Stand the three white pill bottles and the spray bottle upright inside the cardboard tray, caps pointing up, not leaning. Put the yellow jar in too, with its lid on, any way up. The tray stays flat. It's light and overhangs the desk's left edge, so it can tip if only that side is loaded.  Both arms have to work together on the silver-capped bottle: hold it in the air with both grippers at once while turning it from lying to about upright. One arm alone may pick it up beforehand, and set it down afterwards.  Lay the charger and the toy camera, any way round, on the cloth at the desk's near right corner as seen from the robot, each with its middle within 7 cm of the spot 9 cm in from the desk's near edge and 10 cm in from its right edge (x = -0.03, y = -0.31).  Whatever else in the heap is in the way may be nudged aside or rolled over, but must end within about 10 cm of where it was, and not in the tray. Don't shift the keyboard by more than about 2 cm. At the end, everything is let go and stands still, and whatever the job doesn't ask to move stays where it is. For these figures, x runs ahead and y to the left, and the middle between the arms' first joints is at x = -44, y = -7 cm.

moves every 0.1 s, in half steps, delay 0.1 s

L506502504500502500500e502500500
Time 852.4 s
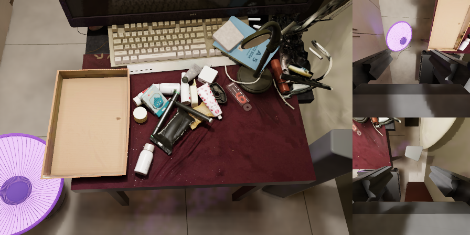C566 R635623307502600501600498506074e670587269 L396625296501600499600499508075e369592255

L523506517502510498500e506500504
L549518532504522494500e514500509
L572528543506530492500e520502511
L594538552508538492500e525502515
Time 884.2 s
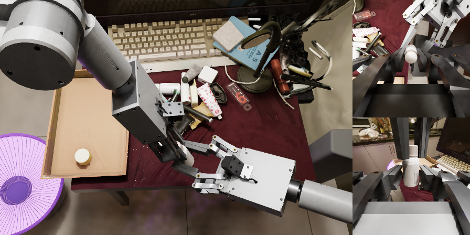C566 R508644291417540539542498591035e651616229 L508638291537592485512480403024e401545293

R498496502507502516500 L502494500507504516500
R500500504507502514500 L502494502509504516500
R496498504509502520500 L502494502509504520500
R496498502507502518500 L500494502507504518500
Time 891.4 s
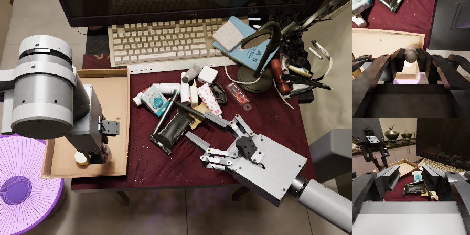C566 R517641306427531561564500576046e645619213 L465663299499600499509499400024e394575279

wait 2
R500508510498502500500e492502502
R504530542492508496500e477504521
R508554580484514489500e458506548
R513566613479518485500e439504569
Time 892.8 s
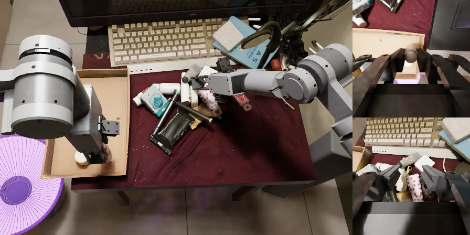C566 R526672353471583548594517528046e604606256 L465663299499600499509499400023e394575279

R483480471460522488500e421426560
R484476463468516489500e436434545
R486476465476510493500e455450530
R491482480486506495500e473470517
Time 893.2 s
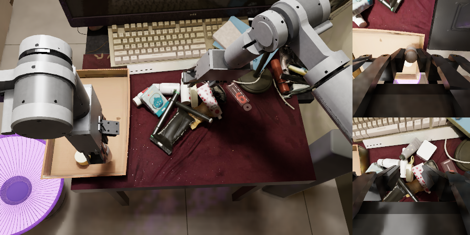C566 R523668346484596525599514508046e588592267 L465663299499600499509499400023e394575279

R496494492494502498500e490488506
hold
hold
hold
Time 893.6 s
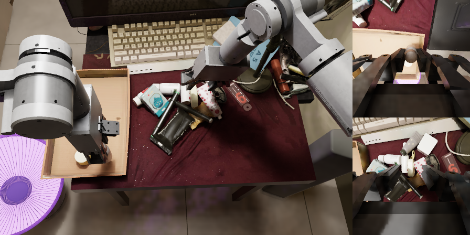C566 R522668344486596522599513507046e585589269 L465663299499600499509499400023e394576279

hold
R500510502500500500495 L500512500
R498520506500500500495 L500526500
R496516504502500500491 L500520498
R496516504502498500491 L500518498
R496522508500496500491 L500520500
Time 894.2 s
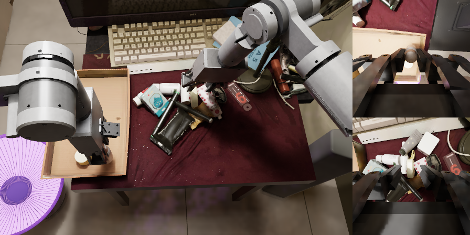C566 R522672345485596523599513507034e585588269 L465666299499600500509500400023e394577278

R496526508500496500493 L500522500
R496514506 L500512500
R496516504 L500508498
R496524506 L500508498
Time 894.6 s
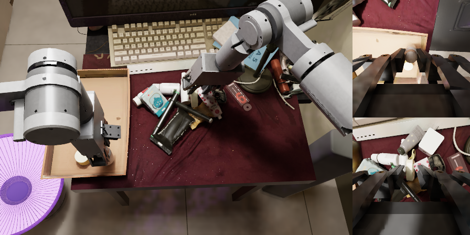C566 R521676346485596522599513509027e584587270 L465669299499600500509500400023e394578277

R498516504 L502506500
R498510504 L502506500
R496512504 L500508500
R498506502500500500495 L500506500500500500514
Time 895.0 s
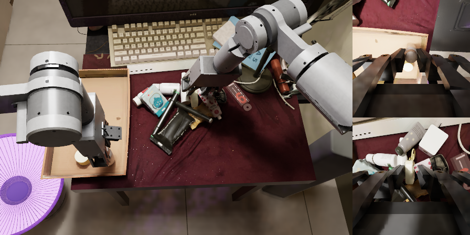C566 R521680347486596522599513509027e584586271 L465670299499600500509500400023e394579277

R500500500500500500495 L500502500500500498514
R500500500500500500491 L500500500500500500511
R500500500500500500491
R500500500500500500491
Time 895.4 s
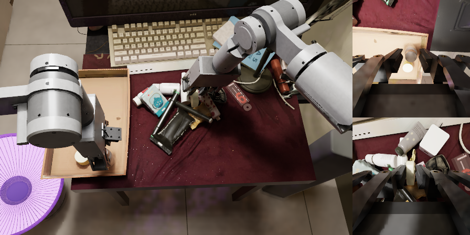C566 R521680347486596522599513509017e583585271 L465671299499600499509499400036e394579277

R500500500500500500492
R500500500500500500495
R500500500500500500495
R500488500500500500505 L500492500
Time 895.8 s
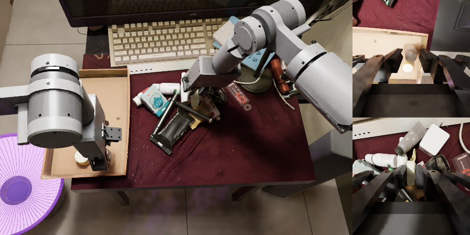C566 R521680347486596522599513509016e584585271 L465671299499600499509499400036e394579277

R498476498 L500484500
R500472496 L500480500
R500474496 L500480500
R500474498 L500482500
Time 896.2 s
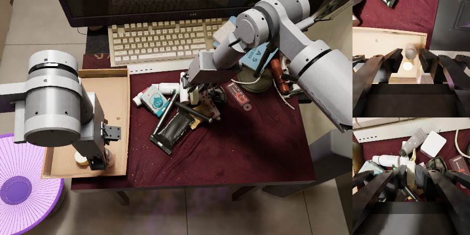C566 R520674347485596523599513510016e584586271 L465668298499600500508500400036e394578278

R500474498 L500480500500500498507
R500474496 L500474500500500498507
R500474496 L500474500500498500505
R502474498e510498508 L500474502
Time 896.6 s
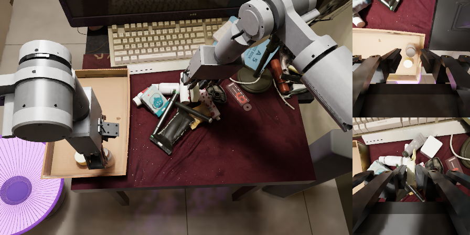C566 R520669346485596523599513510016e584586270 L465664298499600500509500400041e393576279

R500474498e510498510 L500474500
R502486500 L500486500
R500494500
hold
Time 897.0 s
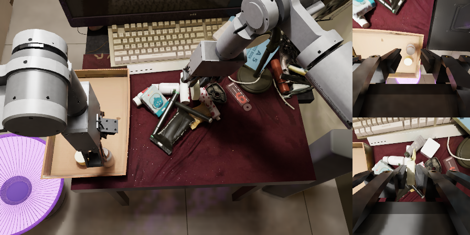C566 R520665345485596522599513510016e585587271 L465660298499600500509500400042e393575280

hold
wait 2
R504502498500502500500e502502498
R518506491498506498500e508514490
R541512480496512498500e517528481
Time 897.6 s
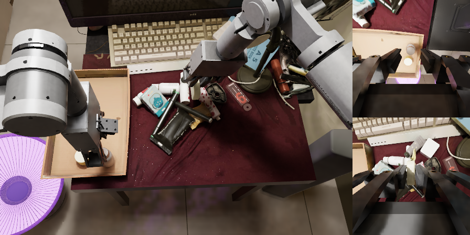C566 R521665345485596523599513508016e586588270 L465660298499600500509500400042e393575280

R561516469496518496500e528544467
R580520460496524494500e536554458
R594520450498528494500e542558450
R609518443498530494500e547562440
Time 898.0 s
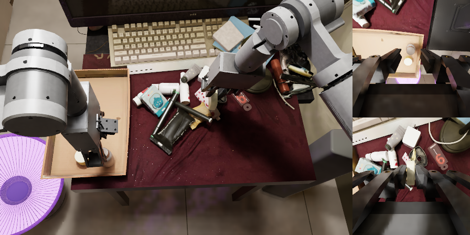C566 R537668337493597523599510490016e593598262 L465660298499600500509500400042e393575280

R617516433496534492500e547558434
R623512428496538492500e547552434
R622504423498536492500e549548430
R618500423500536492500e545540432
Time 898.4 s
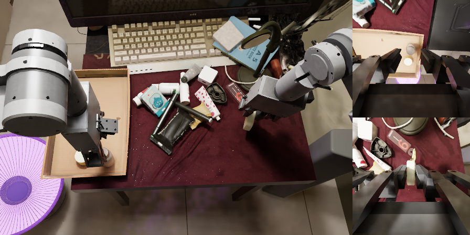C566 R559670324503598521594505467016e601608250 L465660298499600500509500400042e393575280

R605498427500532492500e541532436
R587498436498526492500e532524449
R566494451500520494500e524516461
R537496470500512498500e515510475
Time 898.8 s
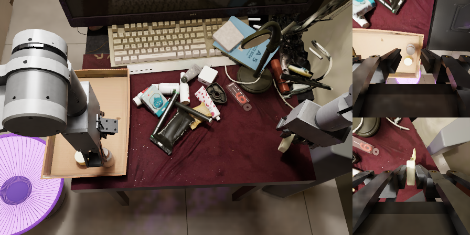C566 R579669310513597520585500447016e609614238 L465660298499600500509500400042e393575280

R515498489e506504490
R504500498
hold
hold
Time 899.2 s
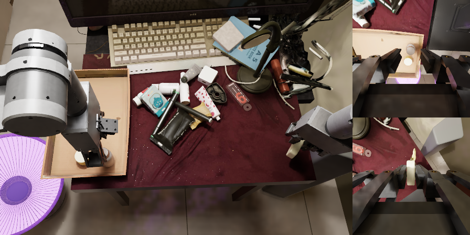C566 R583669307514597519583499444016e611615236 L465660298499600500509500400042e394575280

hold
L510502508500498498500e504500500
L533506532502490492500e514504501
L561512561505482482500e522512497
L580520586507474476500e530518495
L585522604509468474500e538520494
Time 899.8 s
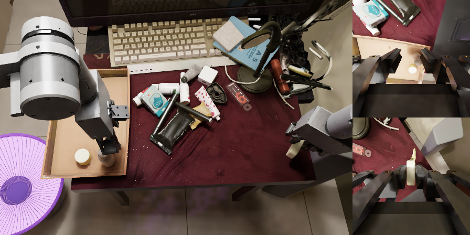C566 R583669307514597519583499444016e611615236 L476662311510599503522501402042e398577279

L581524616509464472500e542522492
L570528623509462472500e543522488
L553530619511464474500e543522488
L537530604509468478500e539520488
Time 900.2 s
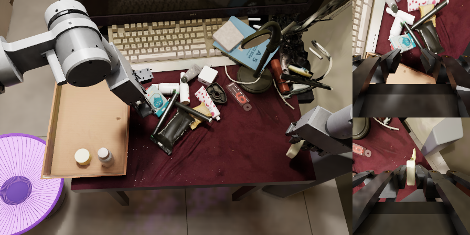C566 R583669307514597519583499444016e611615236 L490667334526596515545502411042e406580278

L522530583507474484500e537516488
L509526560507480488500e526512491
L504516534504488494500e514508493
L502506510e506502498
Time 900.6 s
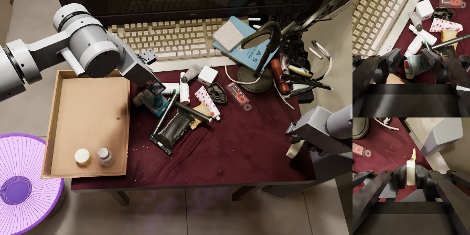C566 R583669307514597519583499444016e611615236 L494673350532591525561500421042e412583275

hold
hold
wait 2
R500512500 L502502502
R500524500 L502504504500498500500
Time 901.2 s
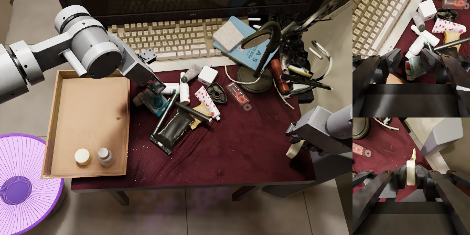C566 R583669307514597519583499444016e611616235 L494674351532591526562500421042e413584275

R500528500 L502504504
R500528500 L504504504500496500500
R500528498 L504504506
R500520498e516502503 L502502504
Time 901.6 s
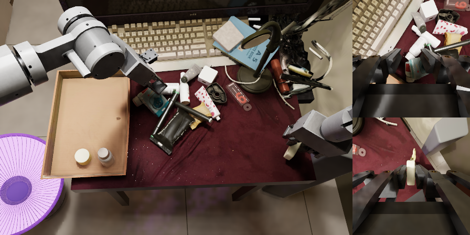C566 R583676307514597519582499443016e612616234 L495675352532591526564500423042e415584275

R500512500e516502507 L504510504
R500508502 L506518504
R500510500 L506520504
R500510500 L506520504
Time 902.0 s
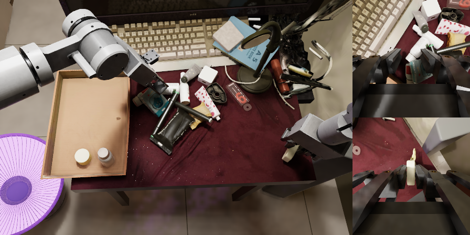C566 R583678307514597519582499443016e614616234 L496678353531591526564500423042e417584275

R498506500500500500514 L506512502
R500500500500500500513
R500500500500500500511
hold
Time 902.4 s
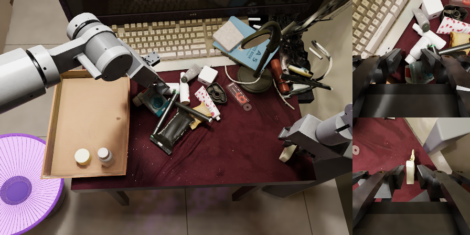C566 R583679307514597519583499444028e614617234 L496679353532591526564500423042e419584275

hold
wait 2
R500494500 L490502492
R500488500 L483502483
R500486500 L477506481
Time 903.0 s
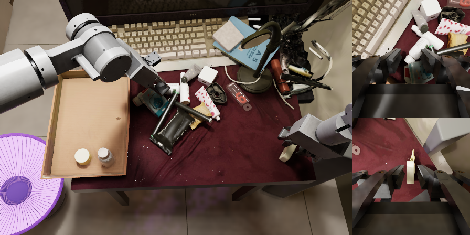C566 R583678307514597519582499443028e614616234 L496679352532591527564500423042e417584274

R500486500e509498512 L479506481
R500488500e509498512 L481504483
R500490502 L483504487
R500492500 L485504487
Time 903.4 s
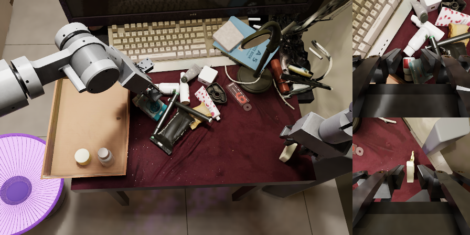C566 R583675307514597519582499443028e615616236 L492680348532591526563500423042e411587272

R500492500 L487504487
R500492500 L488504489
R500490500500500500515 L494500496
R500490500500500500515 L498498500
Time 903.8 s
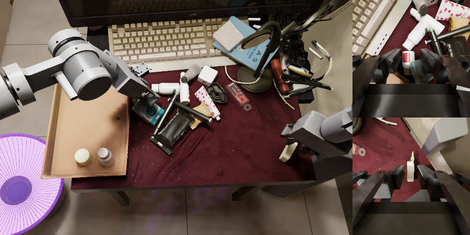C566 R583674307514597519582499443032e615616236 L490680346532591526563500423042e408588271

R500488500500500500511 L500496502
R500490500
R500492500 L500498500
R500492500
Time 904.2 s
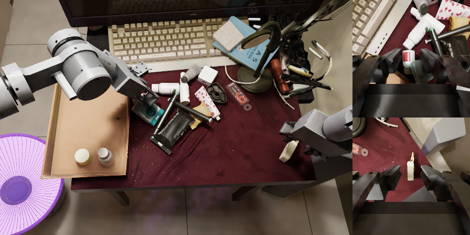C566 R583672307514597519582499443042e615616237 L489680346531591526563500423042e408588271

R500492500e508498510 L500498500
R500492500e510498510 L500498500
R500494502 L500498502
R500494502 L500498502
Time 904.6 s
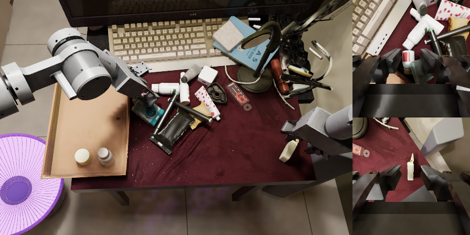C566 R583670307514597519582499443042e615615239 L490680346532591526563500423042e408588271

R500494500 L500498500
R500496500 L500498500
R500496500
R500494500 L500498502
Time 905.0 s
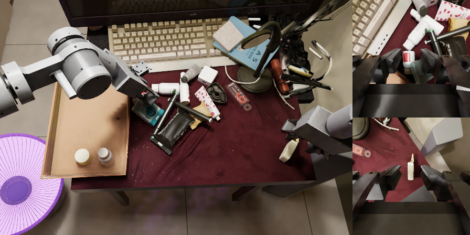C566 R583669307514597519582499443042e615615239 L490679346531591526563500423042e408588271

R500494500
R500496500 L500498500
R502496500
R500496500 L500498500
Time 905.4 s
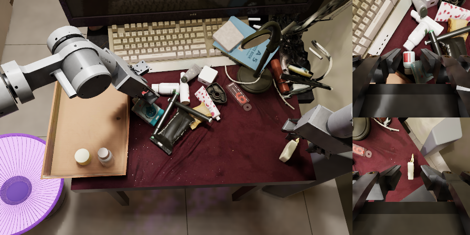C566 R583668307514597519582499443042e615615240 L490679346531591526563501423042e408588272

R500496500
R500494500
hold
hold
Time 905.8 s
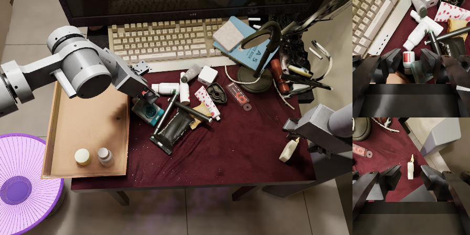C566 R583667307514597519582499443042e615615240 L490679346531591526563500423042e408588272

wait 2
R494502506502496500500e500500502
R473506525506486500500e500496510
R448508550508472500500e499492524
R423510569512460503500e498488536
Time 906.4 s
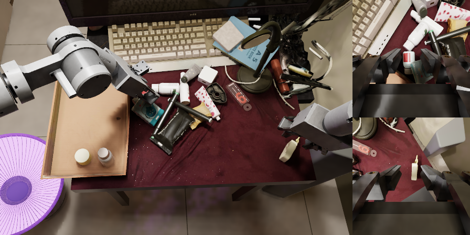C566 R579668310512597522587500450042e615614242 L490679346531591526563500423042e408588272

R406514578516454503500e500486542
R396518583518450501500e500482550
R392518585518448501500e500478554
R396516587520448501500e499474558
